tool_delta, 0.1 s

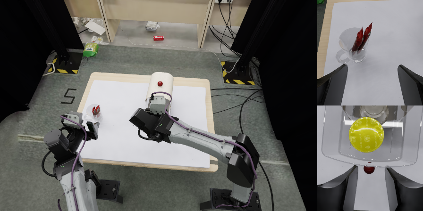R -6 725 365, 2 67 74, 100 0 -3, 39. L -306 710 360, 16 21 96, 99 -1 -16, 74. Camera 880, 1 84 54, 100 -1 0

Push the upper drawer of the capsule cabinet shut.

R525495538497503499499 L500500500500500500501
